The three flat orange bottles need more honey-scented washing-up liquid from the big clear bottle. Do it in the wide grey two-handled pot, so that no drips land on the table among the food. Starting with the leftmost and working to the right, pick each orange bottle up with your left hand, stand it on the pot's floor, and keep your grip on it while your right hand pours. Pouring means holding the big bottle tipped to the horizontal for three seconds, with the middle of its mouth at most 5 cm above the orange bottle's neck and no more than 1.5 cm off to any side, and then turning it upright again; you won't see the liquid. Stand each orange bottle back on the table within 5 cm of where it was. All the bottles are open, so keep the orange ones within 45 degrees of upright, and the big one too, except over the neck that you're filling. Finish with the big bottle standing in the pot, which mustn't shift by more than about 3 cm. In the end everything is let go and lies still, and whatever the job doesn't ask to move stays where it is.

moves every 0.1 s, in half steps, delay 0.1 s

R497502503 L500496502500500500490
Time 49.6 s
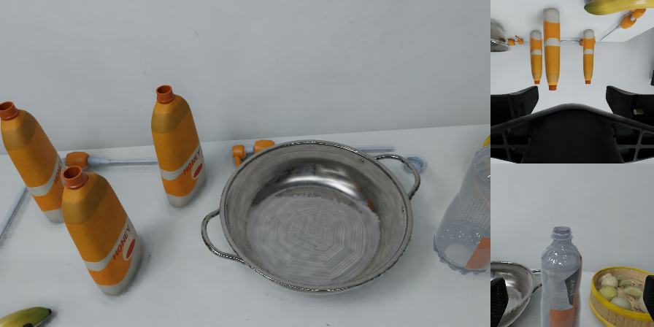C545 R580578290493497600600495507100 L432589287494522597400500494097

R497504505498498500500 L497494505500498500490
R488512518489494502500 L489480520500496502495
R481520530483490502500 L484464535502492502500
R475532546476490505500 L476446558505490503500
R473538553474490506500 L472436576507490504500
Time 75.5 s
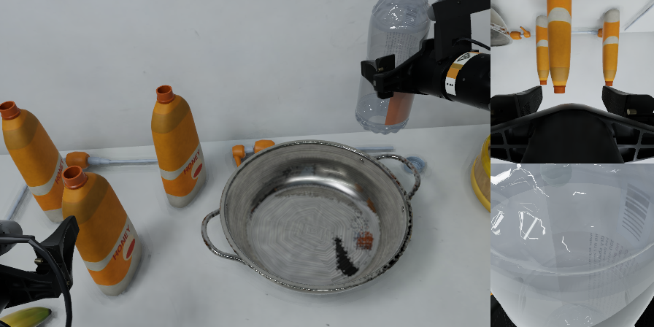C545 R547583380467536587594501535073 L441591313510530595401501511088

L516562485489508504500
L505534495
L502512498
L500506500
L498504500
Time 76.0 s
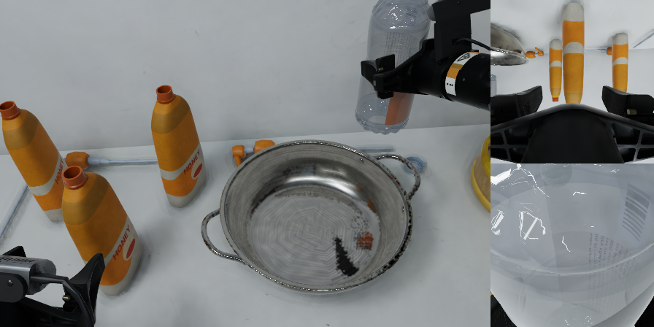C545 R547583380467536587594501535073 L442596311513533594401500514088

L498504500
L498506500
L498504500
L498504500
hold
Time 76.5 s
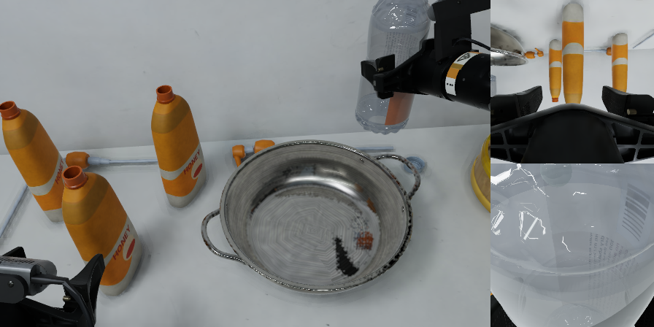C545 R547583380467536587594501535073 L442597311513533594401500514088

hold
hold
L502506517
L505512532
L509516559
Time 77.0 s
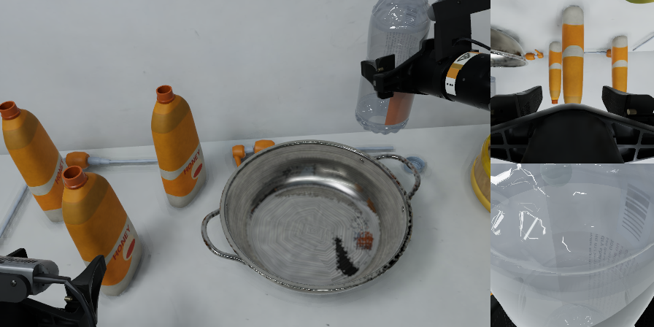C545 R547583380467536587594501535073 L442599313512535593401501513088

L512514581
L514512591
L513512589
L512506573506500501485
L511504558504500501485
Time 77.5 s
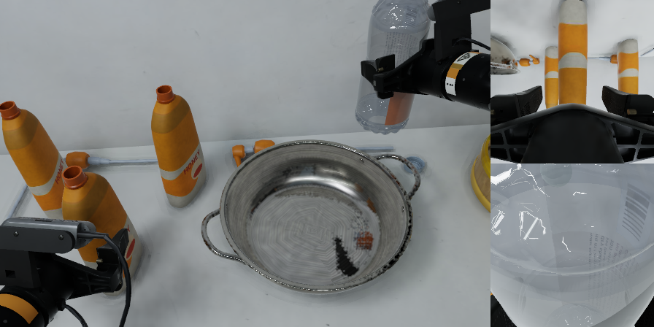C545 R547583380467536587594501535073 L444606328512536592401500513081

L508500537504500499479
L507496524502500498485
L505492513504502499493
L506492510
L505492507
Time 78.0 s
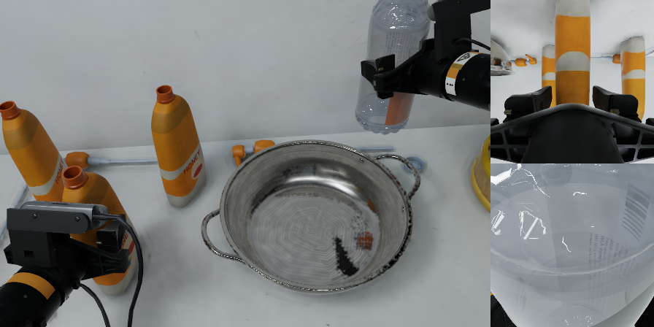C545 R547583380467536587594501535073 L444607333512536593401500512060

L505492507
L505492507
L505492505
L503494503
hold
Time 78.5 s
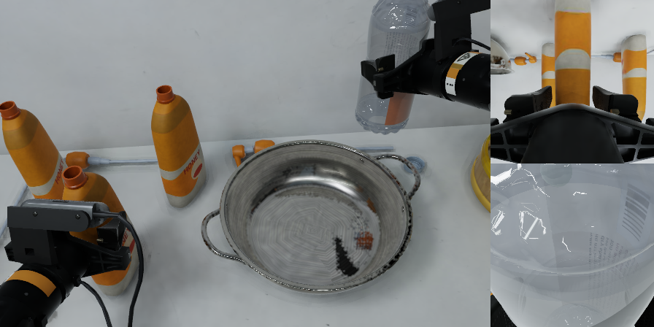C545 R547583380467536587594501535073 L445606333512535593401500513060

hold
hold
hold
hold
L500498502500500500460
L500498500500500500460
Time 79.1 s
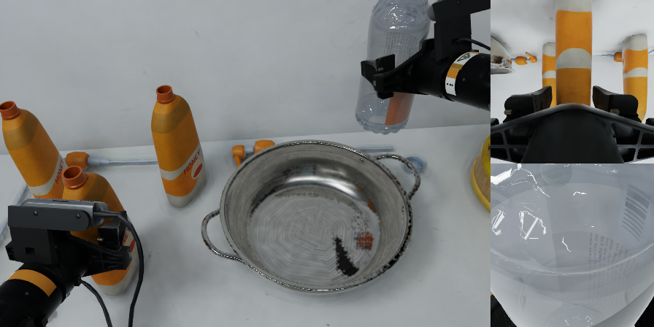C545 R547583380467536587594501535073 L445606333512535593401500513044

L500498500500500500460
L500498500500500500463
L500498500500500500463
L500498500500500500463
L500482500
L500464500
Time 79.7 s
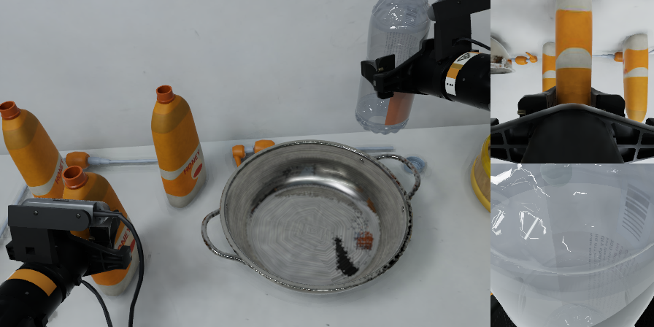C545 R547583380467536587594501535073 L445606333512536593401500513037

L503426503504500499490
L507394506511500498490
L528376513517508498490
L552372516519514498490
L595394526515524497490
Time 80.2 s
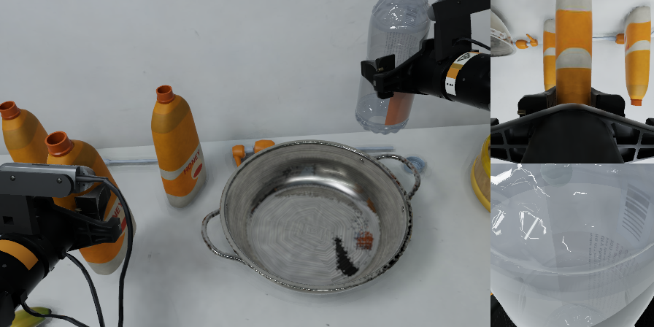C545 R547583380467536587594501535073 L448588335515530594401500516037

L626416533511532498490
L647450538507534497490
L655474541504534499490
R502500500503500497490 L660492545502534500490
R502500502505500495490 L660496545502532500490
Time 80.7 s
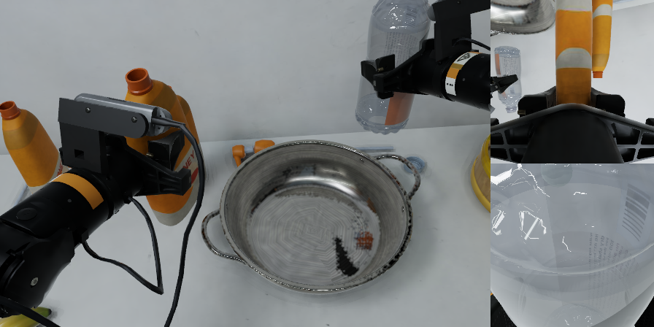C545 R547583380467536587593501535073 L478578343538527588408500540037

R502500502510498490490 L662494545502528498490
R500500500513498487490 L662492545502526498490
R493500494519494480490 L651498540502522498490
R488498491522492476490 L639506538502520498490
R479494483523488472490 L604532528500514500490
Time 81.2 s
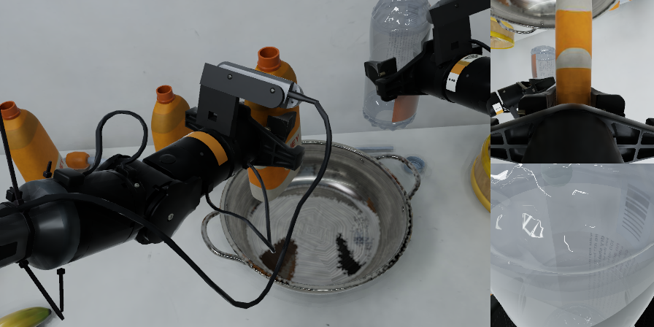C545 R549583380469532590592487536073 L511581352554528579418500557037

R472490479525484471490 L575554521498508502490
R465490472525482471490 L542574512493504505490
R460486468525480471490 L521582507492502506490
R462486469524482475490 L511574507
R465488472522484476490 L507564506500500500490
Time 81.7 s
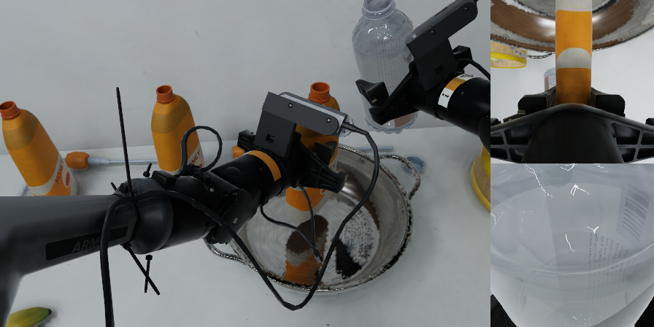C545 R544585376464527589582463544073 L520600354555538574420500560037

R474490478518488484490 L505542503
R482492481513492489490 L504524501
R489488487509494496490 L504506501505500495490
R492486492506496499490 L502508500
R492484492506498501490 L502508500
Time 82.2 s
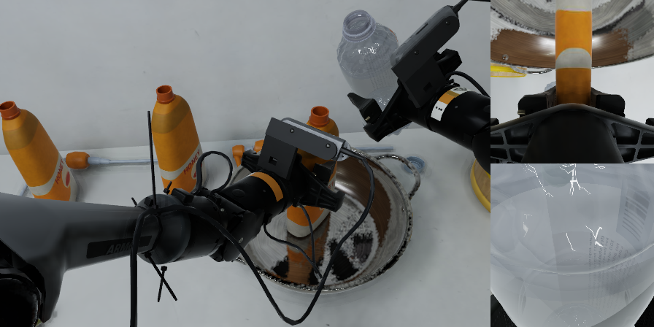C545 R541586374462526589575453546073 L520606354556537574420500560037

R492484492506498501490 L502510498
R494484492506498501490 L500508498
R493484494506498501490 L500508498
R493486494 L500510498
R495490497 L500508498
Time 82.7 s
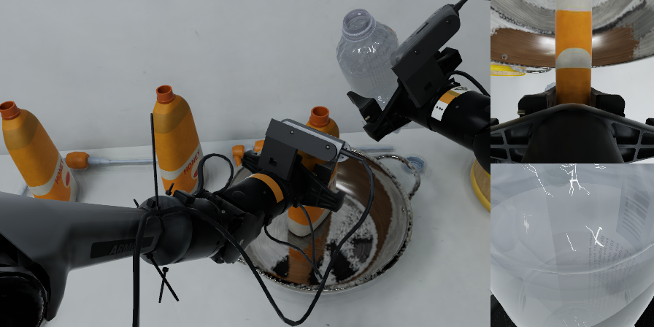C545 R540585373461524589575452546073 L521606354556536575420500560037

R498496498 L500508498
L498508498
L500508498
L500506498
L500506498
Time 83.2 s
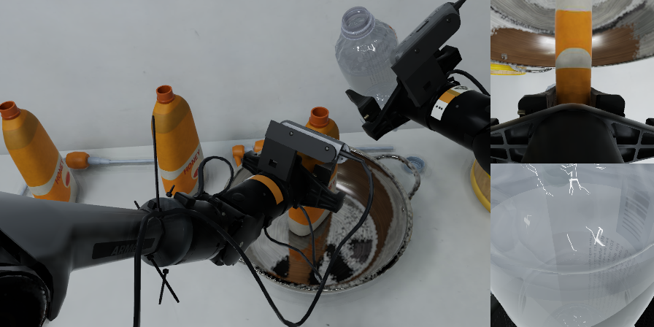C545 R540584373461523589575452546073 L521606354556535575420500560037

L500506498
L500506498
L500506498
L500504498
L500504498
L500504498
L500504498
L500504498
L500504498
L500504498
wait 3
R498504500500498498490 L500502498
R494506499503498497490 L500500500
R491514496504496493490 L498500500
R489522495505494489490 L498498500
R487530495505492487490 L500498500
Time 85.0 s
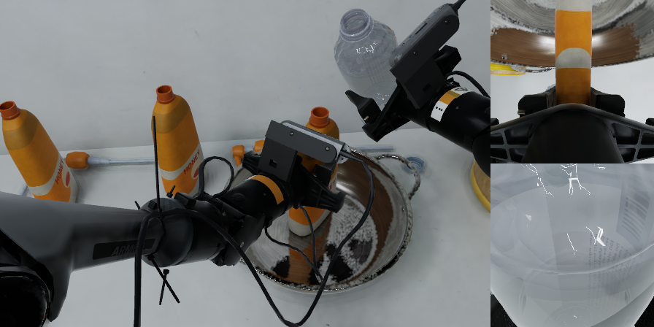C545 R539584372460522589572448545073 L521606354556535575420500560037

R487536495506492485490 L500500500
R489542495506494485490 L498498500
R491542496504494484490 L498498500
R492540498503494486490
R494540501503494486490
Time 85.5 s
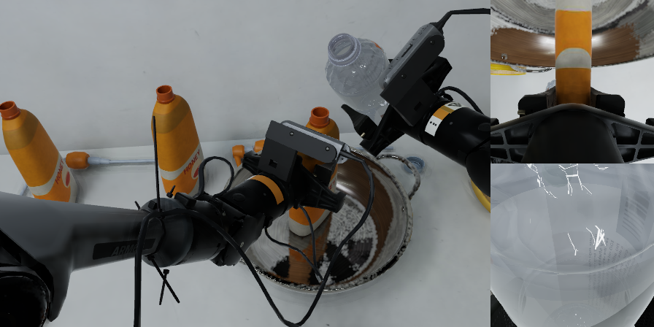C545 R538589371458522588565440546073 L521606354556535575420500560037

R496536501506494485490
R498534502506492483490
R501522504507492479490
R505514507510490476490
R513498513514492466490
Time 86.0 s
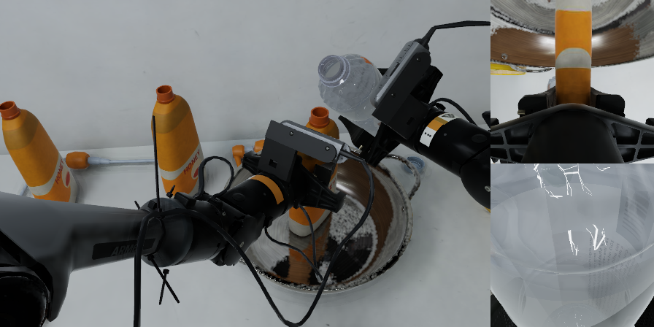C545 R537592371456522587556431546073 L521606354556535575420501560037

R518486519519492461490
R521464523531496452490
R525448526541498446490
R525436524546500443490
R524426522549502446490
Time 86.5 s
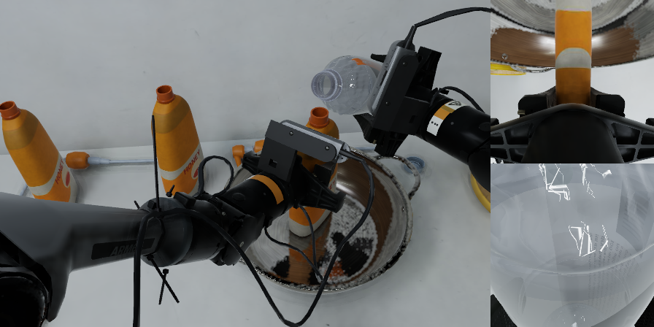C545 R540586375457518589526408531073 L521606354556535575420501560037

R517424516548502451490
R511428513545502457490
R508440508537502465490
R507450506529502474490
R507468506518502486490
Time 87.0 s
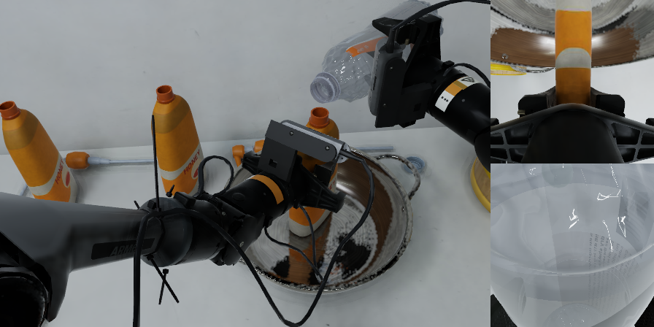C545 R541574376459505591496400504073 L521606354556536575420501560037

R505478505510502494490
R505486505
R505488505
R505488505
R505488505
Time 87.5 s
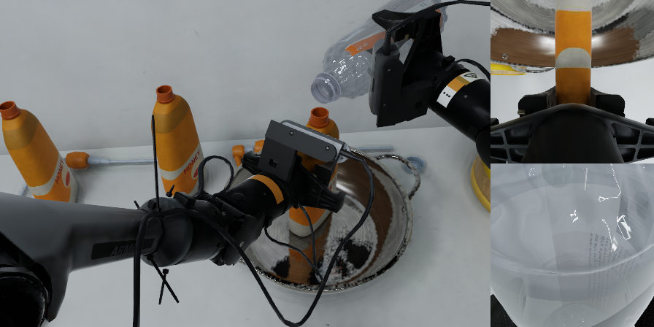C545 R541573377459503591493400501073 L521606354556536575420501560037

R505490505
R505494503
R503498503
hold
hold
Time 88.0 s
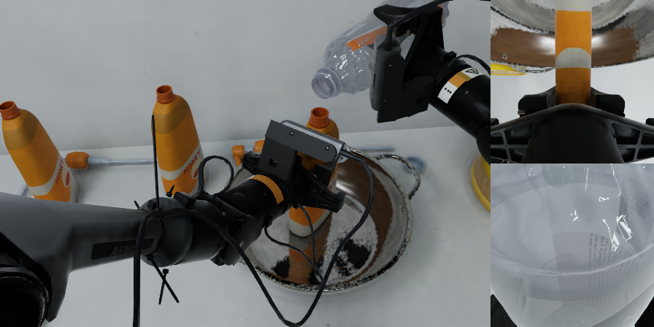C545 R542571377460502591494400500073 L521606354556536575420501560037

hold
hold
hold
hold
hold
hold
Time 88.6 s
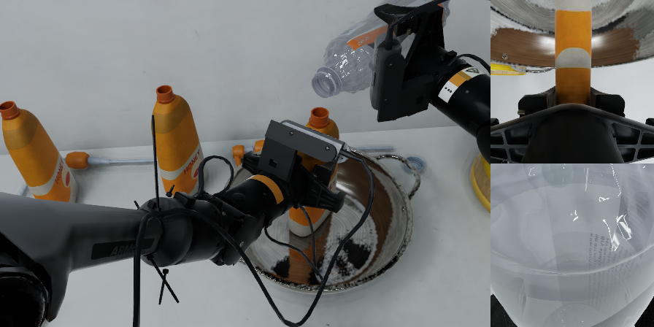C545 R542571377460502591494400500073 L521606354556536575420501560037

hold
hold
hold
hold
hold
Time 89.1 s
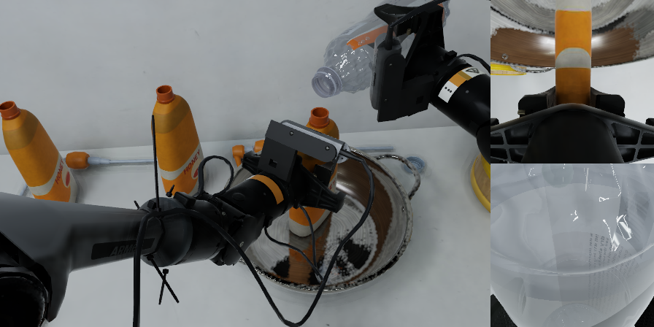C545 R542571377460502591494400500073 L521606354556536575420501560037

hold
hold
hold
hold
hold
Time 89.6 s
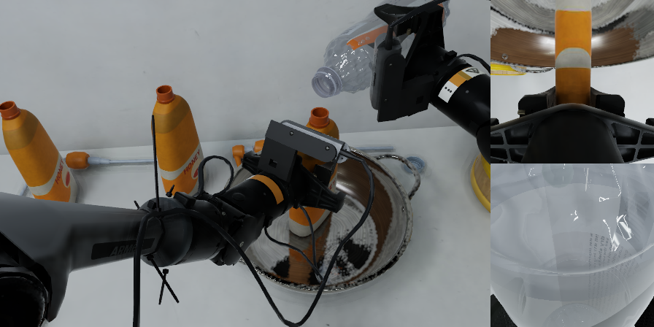C545 R542571377460502591494400500073 L521606354556536575420501560037

hold
hold
hold
hold
hold
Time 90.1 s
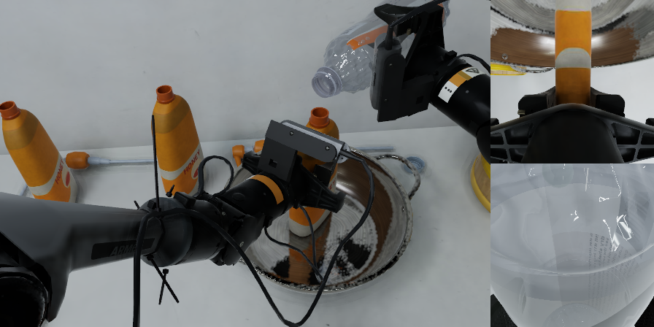C545 R542571377460502591494400500073 L521606354556536575420501560037

hold
hold
hold
hold
hold
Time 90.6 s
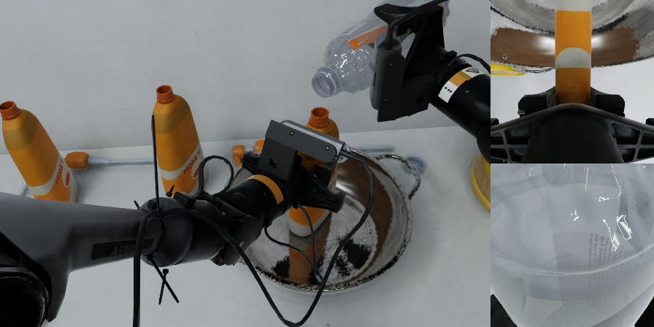C545 R542571377460502592494400500073 L521606354556536575420501560037

hold
R502510500494500507490
R502520498486500515490
R500538498475500527490
R501558496465500535490
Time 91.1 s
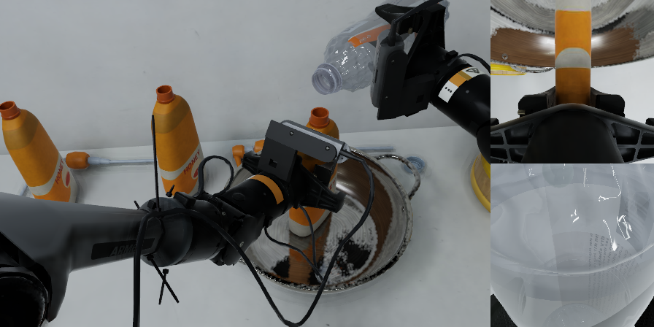C545 R542572377460502591502400503073 L521606354556536575420501560037

R496580491453498545490
R491596486444498549490
R484600480440498554490
R481598475442500555490
R479580475454502549490
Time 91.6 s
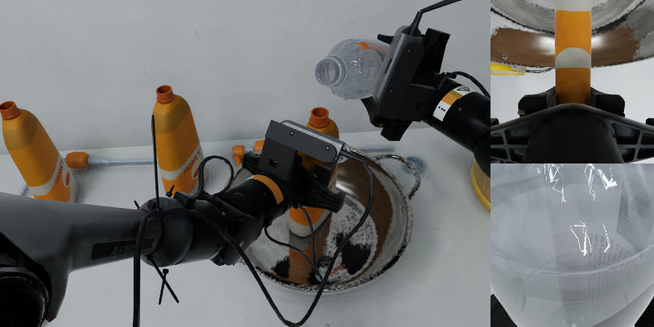C545 R541585375457516589538414534073 L521606354556536575420501560037

R479564475464504539490
R480546479474504531490
R482530481480504526490
R485514486485504521490
R488502489487504520490
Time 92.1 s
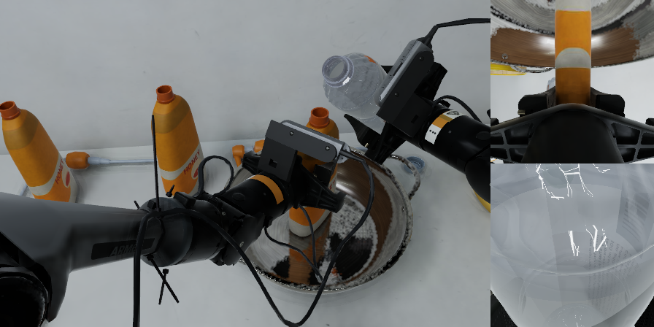C545 R539592372457521588559433545073 L521606354556536575420501560037

R494490492488506518490
R497478493488506518490
R500464498487508520490
R503454503487510522490
R510456509486512526490
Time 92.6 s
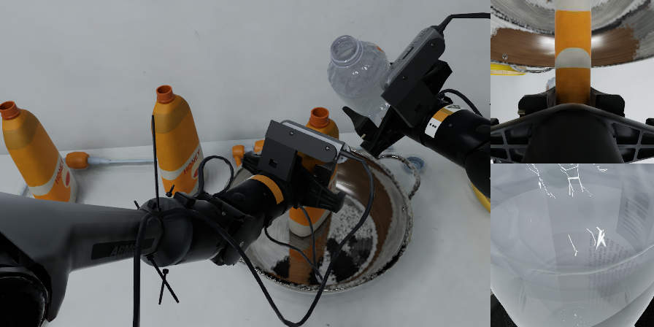C545 R539588373460523589571446546073 L521606354556536575420501560037

R515462514483512529490
R526476522480516534490
R536484531475520537490
R540496530471520538490
R537510527467520538490
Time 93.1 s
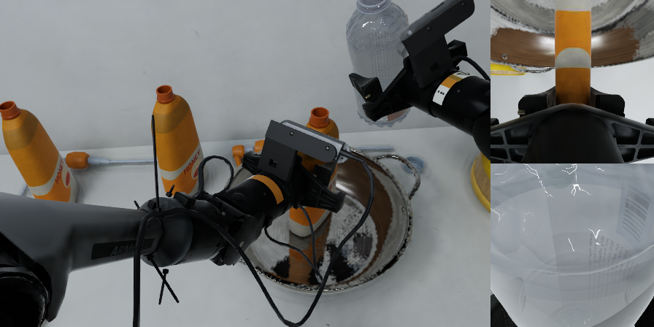C545 R545580379466525591589477539073 L521606354556536575420501560037

R523522516468514532490 L500484500
R514528509469510528490 L500466500
R506524501475504519490 L498430500504500499490
R500518498478502514490 L498394502510500494490
R501514496487500505490 L480360499517498488490
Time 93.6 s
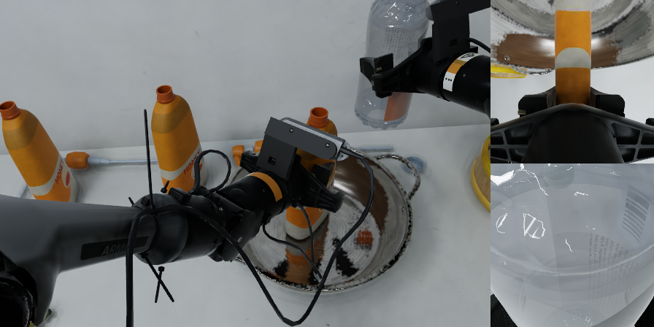C545 R546582380466533588593501536073 L519602352555540573420500560037

R502512498492502500490 L462336497524496483490
R506512499495502495490 L424352491522490483490
R508510500497502495490 L393380484518486486490
R506510499497502495490 L370418477513482489490
R506510499497502495490 L360442474512482491490
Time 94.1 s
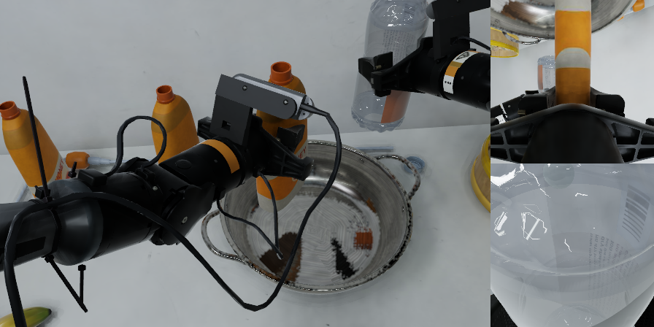C545 R546582380466534587593502536073 L499584348549533580415500552037

R506510499 L359450472512480492490
R504508501 L361448472514478491490
R502504500 L363446473516476491490
L363446473516476491490
L363448473516474491490
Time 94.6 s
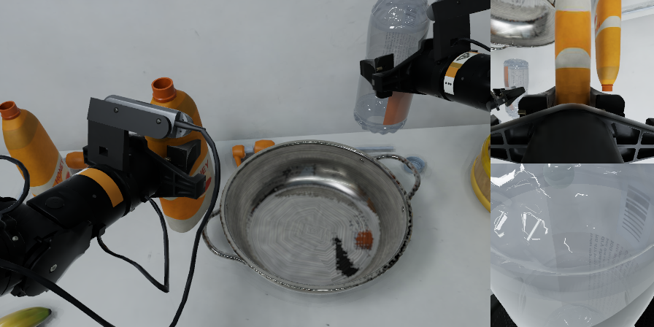C545 R547583380467536587594502535073 L469583342534534588407500536037

L363450473516472493490
L374460475516472493490
L384470478515474495490
L415500485511482496490
L443524491507488497490
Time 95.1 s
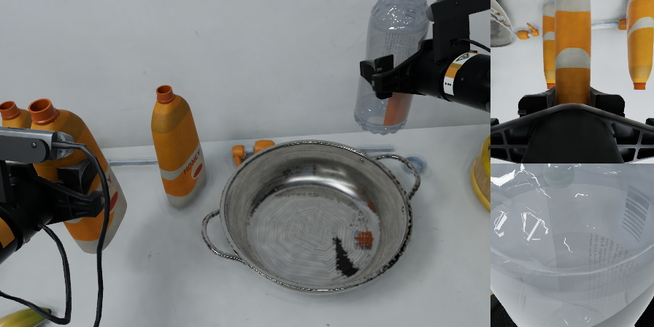C545 R547584380467536587594502535073 L440585335514533593401500514037

L475546501504496499490
L492562508500500500490
L499560512
L501552515506500499490
L502526517511500498490
